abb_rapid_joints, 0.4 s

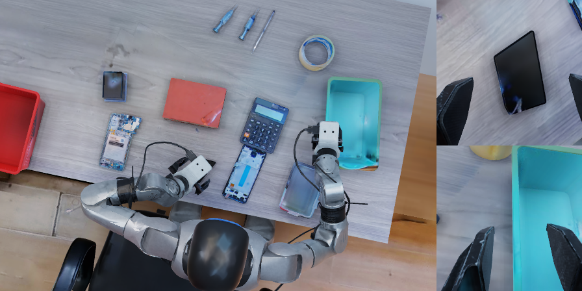R joints -25 -42 0 -16 49 68 -15, 359 -228 101, 76 -1 -64, 13 -98 17, 41. L joints -26 75 -44 -53 -98 47 47, 171 96 49, 39 -32 -86, -63 -78 0, 74. Camera 177 39 1498, 5 1 -100, 20 -98 0
T_ROB_R: MoveAbsJ [-25.3,-41.5,-0.2,-16.1,48.9,68.2,-15.4], vmax, fine, tool0;
T_ROB_R: g_MoveTo 41.4;
T_ROB_L: MoveAbsJ [-26.1,74.5,-44.4,-52.7,-97.6,47.2,47.0], vmax, fine, tool0;
T_ROB_L: g_MoveTo 73.7;

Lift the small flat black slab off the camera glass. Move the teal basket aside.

T_ROB_R: MoveAbsJ [-21.0,-41.2,6.1,-8.1,40.8,54.3,-8.5], vmax, fine, tool0;
T_ROB_R: g_MoveTo 42.2;
T_ROB_L: MoveAbsJ [-21.4,69.8,-47.7,-47.8,-84.4,48.3,40.3], vmax, fine, tool0;
T_ROB_L: g_MoveTo 74.6;
